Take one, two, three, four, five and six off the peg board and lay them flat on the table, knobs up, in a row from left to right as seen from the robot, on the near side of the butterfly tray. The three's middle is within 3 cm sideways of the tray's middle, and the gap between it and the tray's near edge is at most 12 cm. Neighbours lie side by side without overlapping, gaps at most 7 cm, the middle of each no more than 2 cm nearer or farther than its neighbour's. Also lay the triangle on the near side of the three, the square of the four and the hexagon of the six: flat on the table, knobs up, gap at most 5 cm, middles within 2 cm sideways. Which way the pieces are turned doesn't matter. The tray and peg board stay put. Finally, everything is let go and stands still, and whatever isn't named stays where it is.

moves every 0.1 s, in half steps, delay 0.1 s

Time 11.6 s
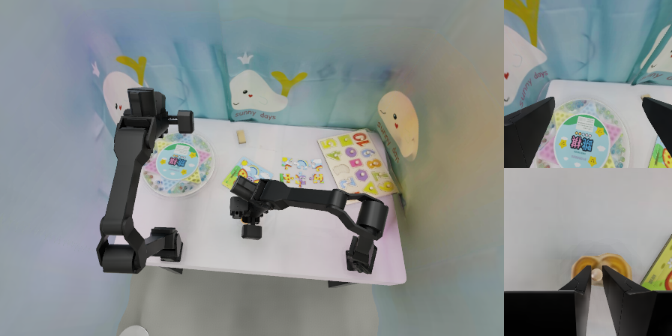C563 R492733321466594501503500600008 L434667383502562578600501497087

hold
hold
hold
R500510500
R500518500
R501518497
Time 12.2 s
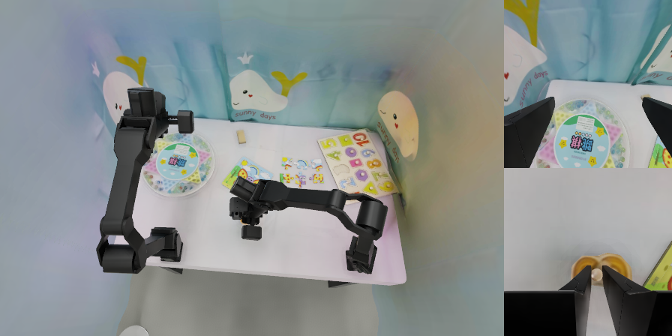C563 R492734321466594501503500600008 L434667383502562578600501497087

R501514497
R499516498
R502514499
R501510502
R500508500
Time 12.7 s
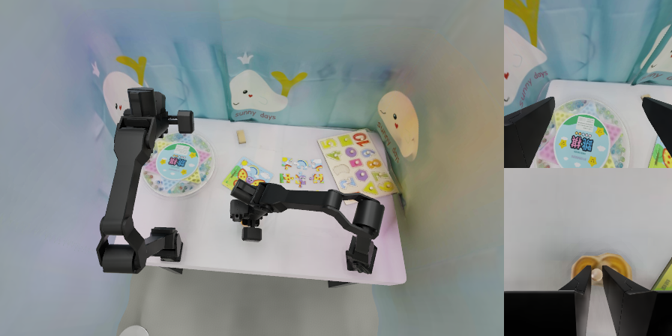C563 R492737320466594501503500600008 L434667383502562578600501497087

R500506500500500500520
R499504498500500500520
R500500500500500500518
hold
R500492500
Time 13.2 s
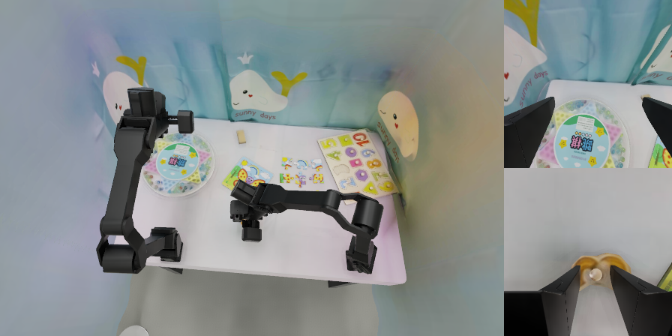C563 R492738320466594501503500600029 L434667383502562578600501497087

R500484500
R500476500
R500470500
R500468500
R500482500
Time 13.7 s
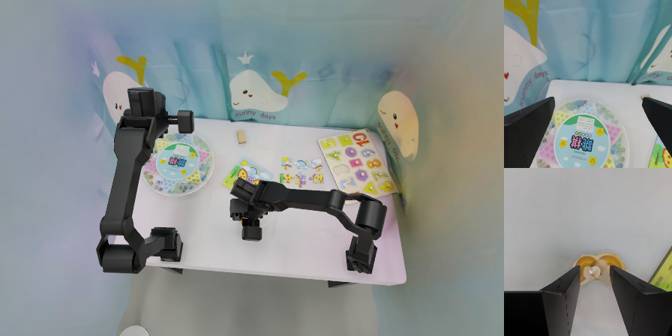C563 R493734320466594501503500600029 L434667383502562578600501497087

R500494500
hold
hold
R505500506500502500500
R518498527500510500500
R538496555500524500500
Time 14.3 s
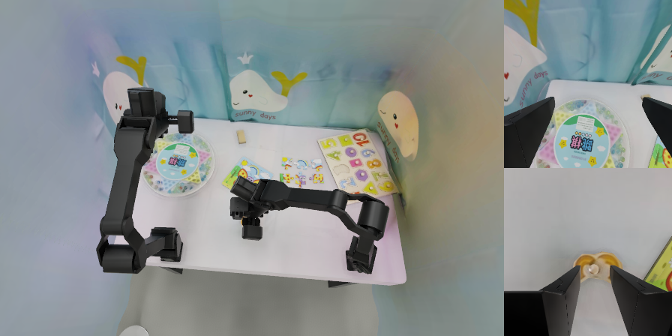C563 R494732322466594502505500600029 L434667383502562578600501497087

R562498579500536500500
R582498593500546500500
R604498600499554498500
R624496601499560498500
R642496597500566500500
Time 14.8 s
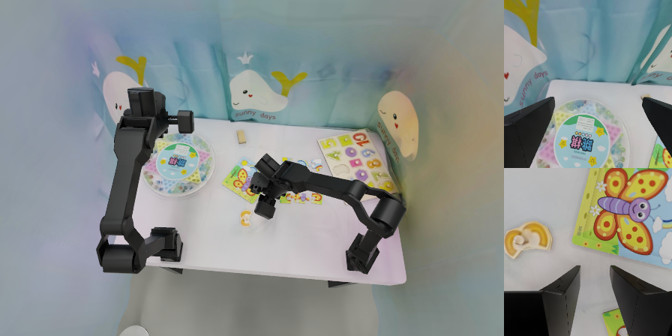C563 R512731342469594513540500592029 L434667383502562578600501497087

R657500585500568500500
R666500569498572501500
R669502552498572501500
R666504533500572500500
R659504514500568500500
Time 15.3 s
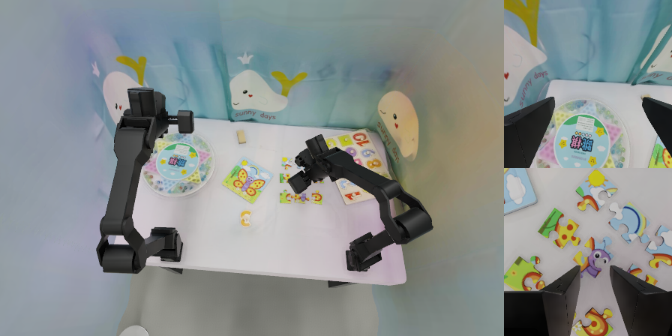C563 R557731361484594529588500547029 L434667383502562578600501497087

R647506498500564500500
R628504487501558502500
R608506479501550502500
R586506479500540500500
R562506480500530500500
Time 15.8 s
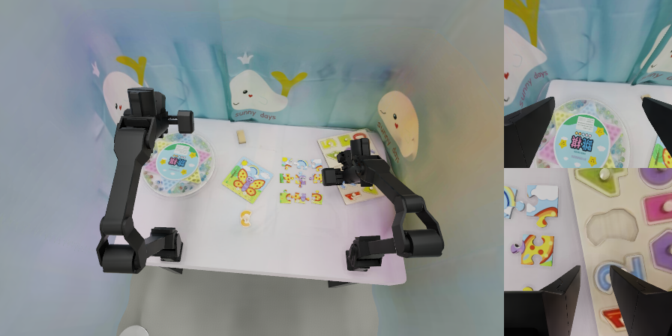C563 R585732358498594533600500504029 L434667383502562578600501497087

R536502487500518500500
R513502494500506500500
hold
hold
hold
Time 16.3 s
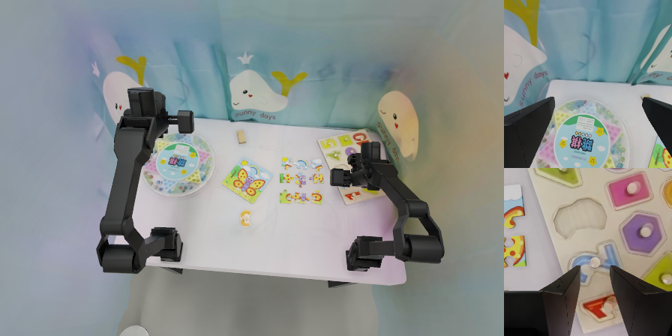C563 R591732356502594534600500493029 L434667383502562578600501497087

hold
R501508506
R503516510
R500518509
R500518509
R501518506
R502514504
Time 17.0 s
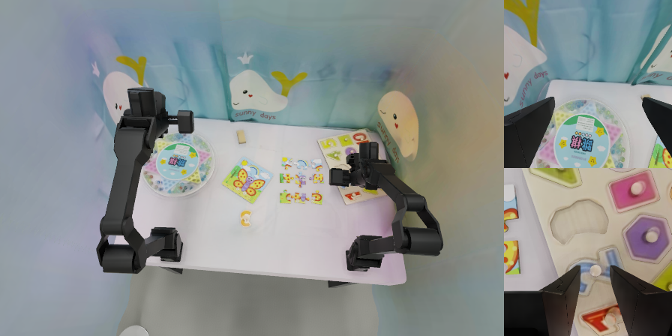C563 R591736358502594534600500493029 L434667383502562578600501497087

R501510502
R500508500
R499506498500500500471
R499502498500500500471
R500502500500500500486
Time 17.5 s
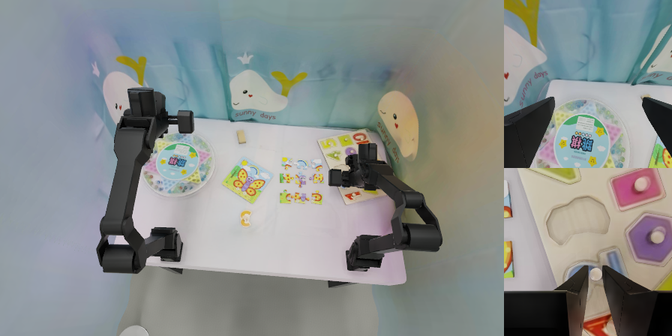C563 R591738358502594534600500493008 L434667383502562578600501497087

R500500500500500500492
R499500498500500500492
R500500500500500500492
R500490500
R500478500
R500472500
R500470500
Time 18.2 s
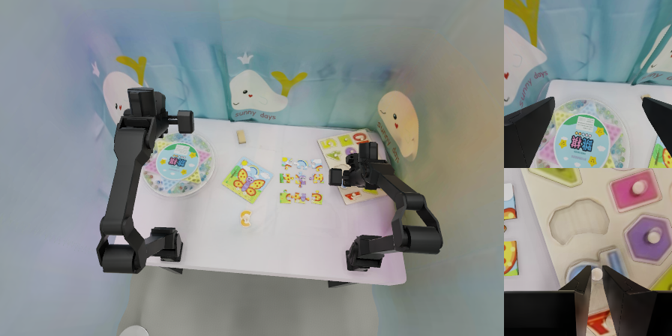C563 R591735358502594533600500493008 L434667383502562578600501497087

R500468500
R500480500
R501492502
hold
hold
